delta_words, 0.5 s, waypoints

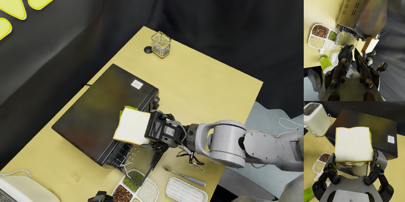R -21 520 149, -85 45 28, 28 -6 96, 106. L -130 479 -37, -7 75 66, -8 -67 74, 0. Camera 765, 0 90 43, 100 0 0

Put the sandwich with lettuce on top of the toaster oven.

R left 61 away 43 tipright 2 close 10 L right 0
